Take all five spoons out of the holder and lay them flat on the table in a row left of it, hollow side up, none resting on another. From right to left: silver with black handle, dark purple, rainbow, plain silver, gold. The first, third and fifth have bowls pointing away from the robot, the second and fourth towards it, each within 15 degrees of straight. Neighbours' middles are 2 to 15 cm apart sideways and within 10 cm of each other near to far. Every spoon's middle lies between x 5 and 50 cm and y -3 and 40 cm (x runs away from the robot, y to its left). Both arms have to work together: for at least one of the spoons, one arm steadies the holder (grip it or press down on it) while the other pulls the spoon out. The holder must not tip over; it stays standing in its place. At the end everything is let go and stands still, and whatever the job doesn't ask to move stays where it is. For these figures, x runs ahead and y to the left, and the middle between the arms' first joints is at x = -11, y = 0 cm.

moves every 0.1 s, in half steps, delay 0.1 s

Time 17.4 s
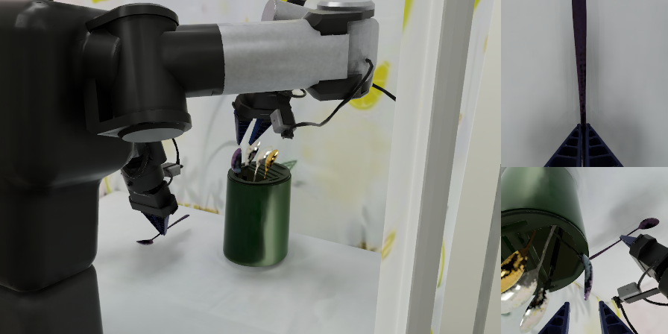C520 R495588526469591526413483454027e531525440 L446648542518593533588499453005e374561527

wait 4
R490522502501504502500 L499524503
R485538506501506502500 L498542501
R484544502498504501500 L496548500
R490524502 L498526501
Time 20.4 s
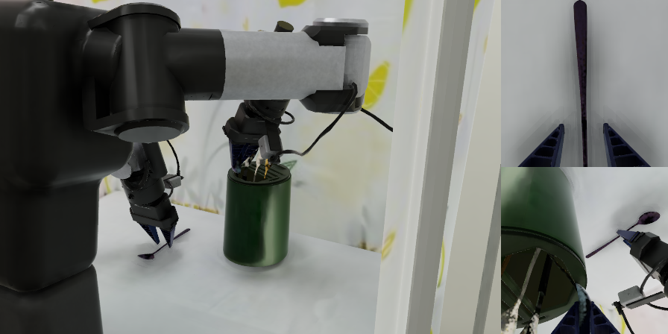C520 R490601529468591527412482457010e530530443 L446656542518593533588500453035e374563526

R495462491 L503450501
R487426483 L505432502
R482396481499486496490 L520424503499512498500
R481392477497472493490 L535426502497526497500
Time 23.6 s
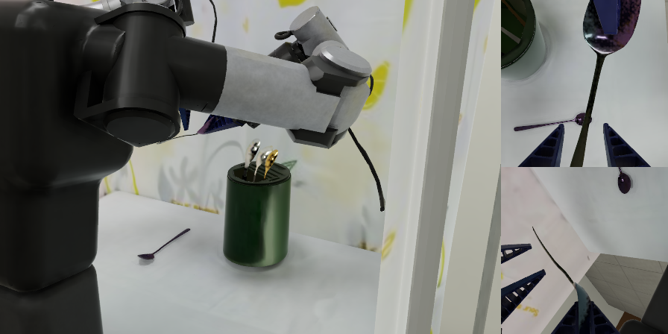C520 R473578516422561515538565434010e527543445 L460578527520589459441477422035e389528533

R487512505512484504490 L496494482497518499500e502478499
R497500503 L503518490
R501496502 L504524488
L504520488
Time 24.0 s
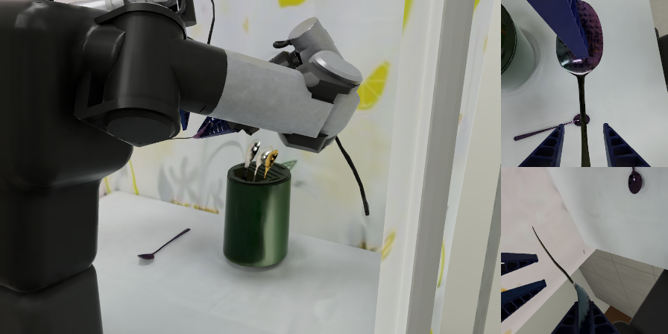C520 R472579516421560513540567438010e525545447 L461580525518589458438477425035e390526533

L503516490
L501514491e494494502
L502512493e494490502
L501508497
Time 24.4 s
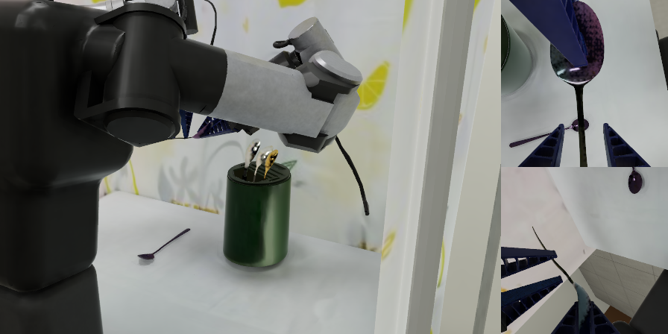C520 R472579516421560513540567438010e525545447 L461584523518589457438476425035e390527533

Re506488498 L502506495
Re506488498 L502508493
R504502500 L500506496
hold
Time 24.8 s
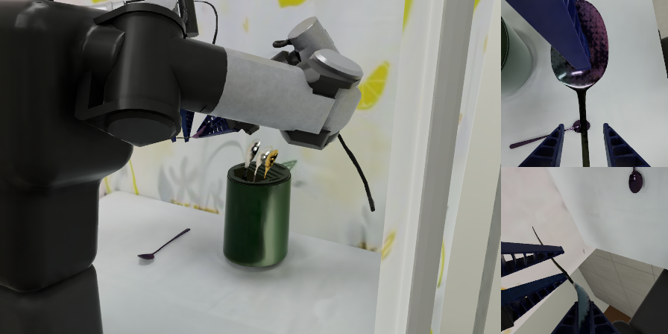C520 R472579516421560513541567438010e525544447 L462585523518589458438477425035e390527533

hold
hold
hold
hold
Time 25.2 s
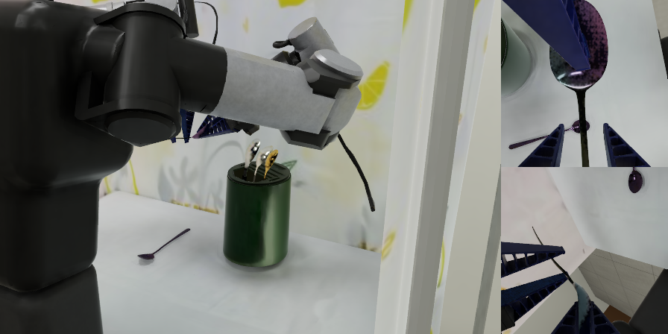C520 R471579516421560513540567438010e525544447 L462585523518589458438477425035e390527533

hold
hold
L500500500500500500464
L502502499500500500464
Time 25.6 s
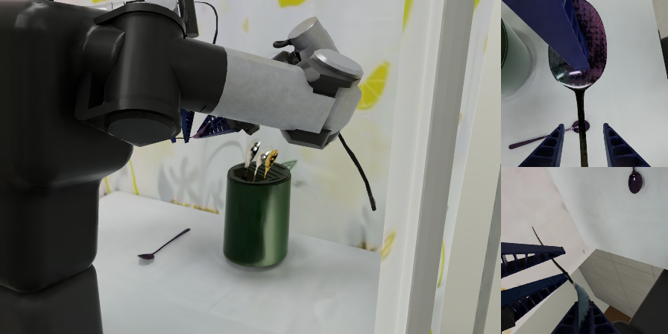C520 R472579516421560513540567438010e525544447 L462585523518589458438477425022e390527533

L502502499500500500478
L500502500500500500494
L500502500500500500495
L500500500500500500495
R502498499500500500514
R504496500500500500512
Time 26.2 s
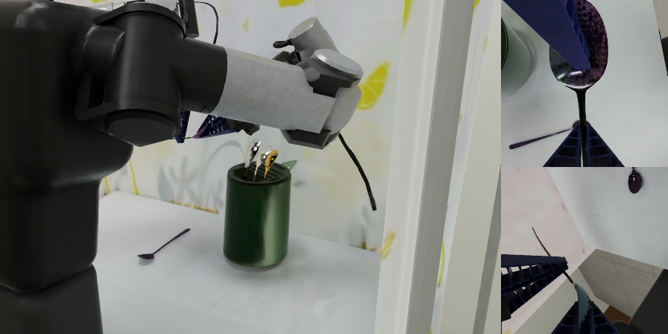C520 R472579516421560513540567438012e526543447 L462585523518589458438477425006e388528533

R528480496502502499510 L481522507500494500495
R550464490 L463542514501488502495
R538474494501500497500 L466536511501492504495
R524496502505502485500 L487532511502482506495
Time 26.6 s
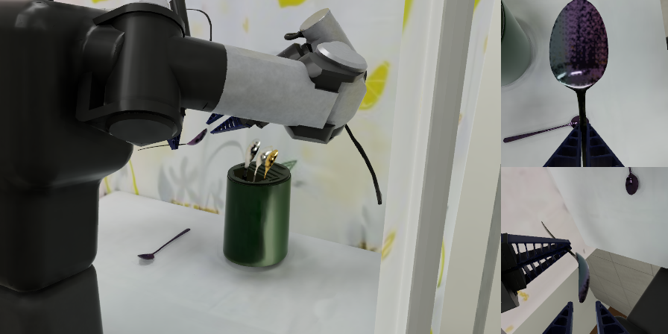C520 R478574515421560515540568438022e527540445 L457591524519589459442476422006e384530535

R522510502510506475500 L497540520503468507495
R522516500514506469500 L491550527503464509495
R515524501515506467500 L492548524503464507495
R513524501515506465500 L490548525503464507495
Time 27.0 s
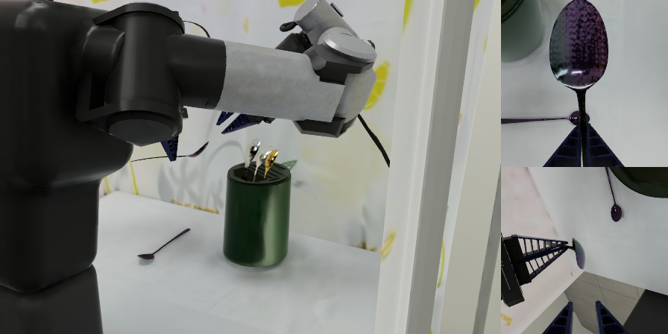C520 R483577517437573525551564442022e530536440 L456600529523591467465476409006e380533535

R513524501513504465500e514474469 L488550526503464509495
R513524501513504467500 L489548523505464509495
R515526501515506465500 L489548521505464509495
R513526500515506465500 L484548521503464509495
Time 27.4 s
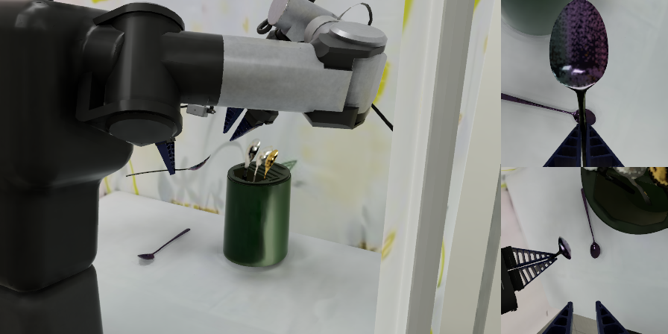C520 R488582519459584537563555445022e533532434 L454610535525594477493478403006e377535535

R513524500513504467500 L485548523503464509495
R513524500513504467500 L483548523503464509495
R513524501515506467500 L482546522503464509495
R511524500515506465500 L482548520503464509495
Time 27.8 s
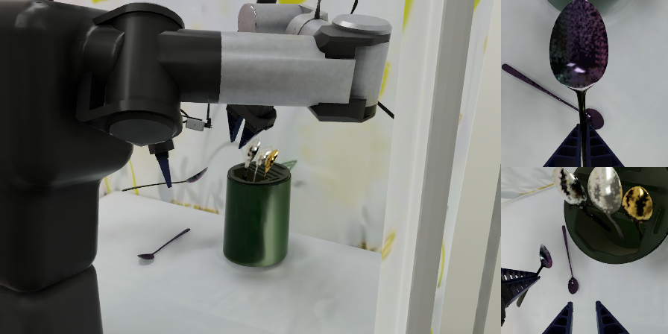C520 R492586520483586548572544447022e534530431 L451619540524596486522481404006e375538535

R511524500513504465500 L482546520505464509495e492528496
R508524499513504467500 L479548518503464509495e492530495
R508524499513506467500 L480546516503464507495
R508526499513504467500 L478546521505464507495
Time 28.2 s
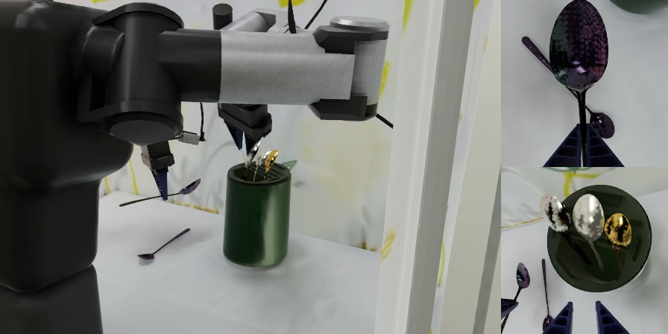C520 R496590522508581558579530446022e533531433 L447629544520598496548486413006e374543534

R509526501513504467500 L475546518503464509495
R510528498511506466500 L474546516503464509495
R508528499511506466500 L475546518503462509495
R508526499510506471500 L472544517503466507495
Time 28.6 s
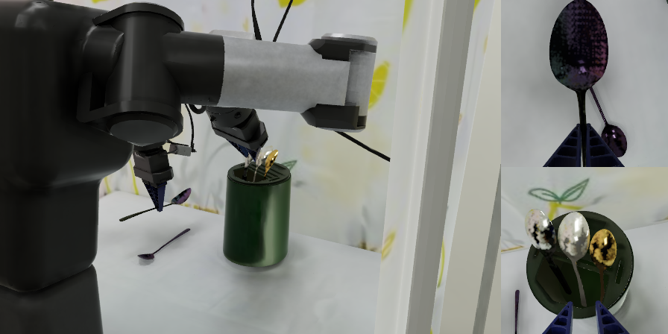C520 R500594523531569566582516445022e530538439 L442638548514599503571492430006e375546533

R507524497508504476500 L478536515503472507495
R506520498508504480500 L481528511502478506495
R501514497503502490500 L489516506501488504495
R501512497501502491500 L489514506501490504495
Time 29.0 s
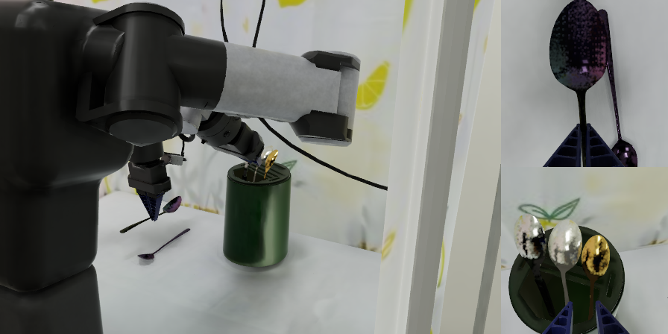C520 R501597523542560568582508443022e527544443 L439644550509599506581496441006e376549532

R506508500505502490500 L490514508501488504495
R501512497503502490500 L488514507501488502495
R505512496501502491500 L489512506501490502495e496514495
R502508499504502492500 L491512505501492502495
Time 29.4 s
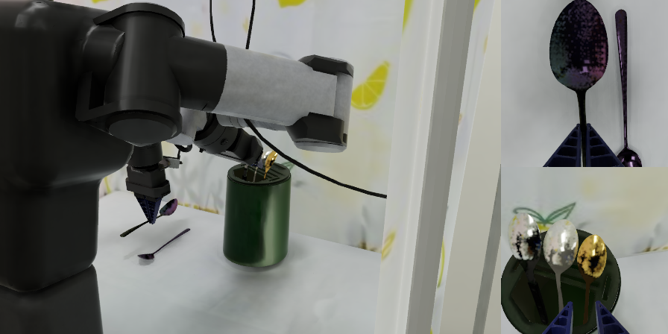C520 R502598524547555570582503443022e525547445 L437647551507599508585498447006e376550532

R504508499504502492500 L495510504501490502495
R501510497502502493500 L494508507501490502495
R503508497502502493500 L493508505501492502495
R501506497 L495506504
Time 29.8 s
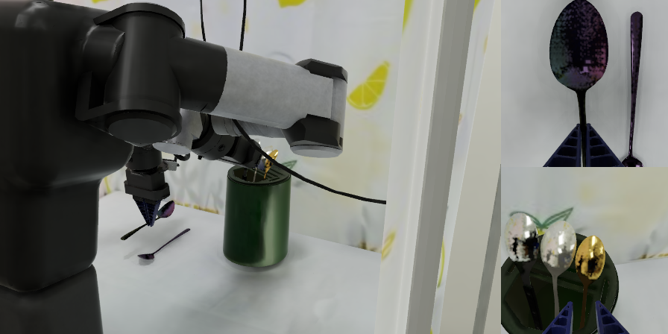C520 R503599524551550570581500442022e524548447 L436648552505599509588499453006e376552531

R499506498e500494506
Re500492506
hold
hold
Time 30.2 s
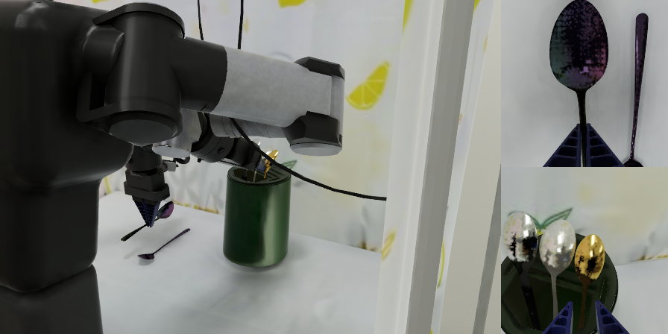C520 R503600524551550570581500441022e524548447 L436649552505599509588500453006e376552531

hold
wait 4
R508508510 L500512500
R515516518 L500522500
R518516519 L499524498
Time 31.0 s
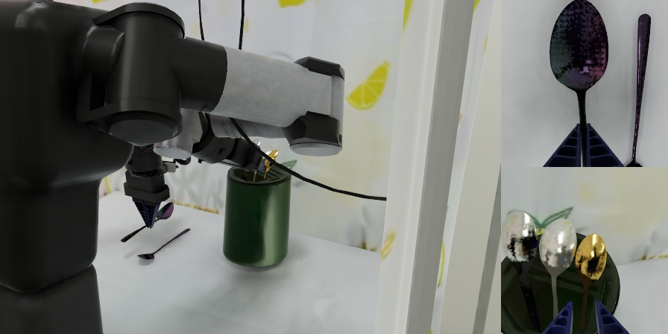C520 R504601526551550570581500442022e524548447 L436651552505599509588500453006e377553531

R516514513 L500518500
R515512511 L500514500
R512510508 L500512500
R511508507500498500500 L500510500
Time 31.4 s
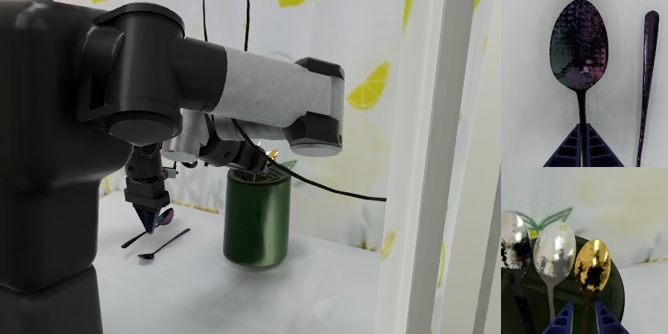C520 R507603529551550570581500441022e524548447 L436654552505599509588500453006e378555530

R509506507 L500510500
R511506507 L500510500
R509508507 L500510500
R508506504 L500506500
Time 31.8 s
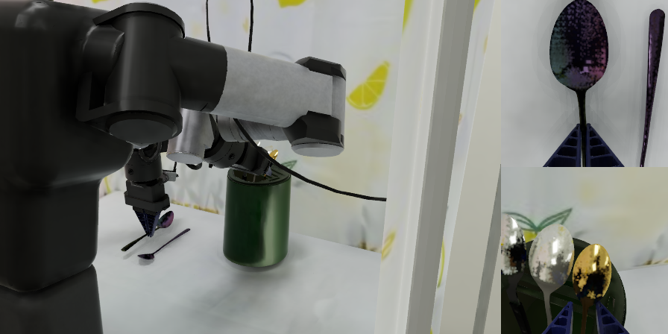C520 R508605530550550571582501442022e524548447 L436656552505599509588500453006e378556529

R504504500
hold
hold
hold
R502500499500500500478 L502500499500500500531
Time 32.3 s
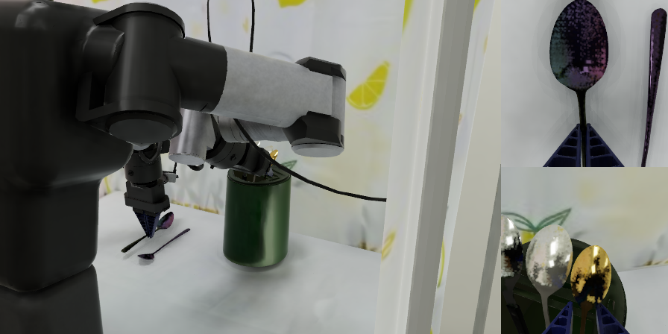C520 R508605530550550571582500442022e524548446 L435656552505599509588500453006e378556529

R502500499500500500478 L502500499500500500531
R500500500500500500490 L500500500500500500522
R500500500500500500491 L500500500500500500505
R500500500500500500491
